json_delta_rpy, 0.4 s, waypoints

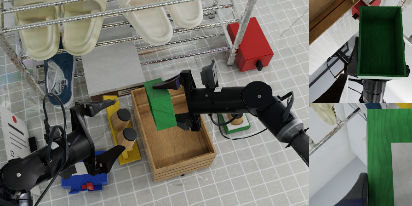R 359 -17 284, 36 83 -42, -67 -7 -74, 76. L 299 107 340, 45 -79 -41, 70 2 71, 99. Camera 19 79 997, 43 -10 -90, -22 -98 0

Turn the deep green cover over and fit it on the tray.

{"right": {"position": {"x": 4.1, "y": -46.2, "z": -0.6}, "rotation": {"roll": -14.9, "pitch": -8.1, "yaw": 5.2}, "grip": 0.65}, "left": {"position": {"x": -3.2, "y": -0.4, "z": -1.9}, "rotation": {"roll": 0.3, "pitch": 0.6, "yaw": -0.5}}}
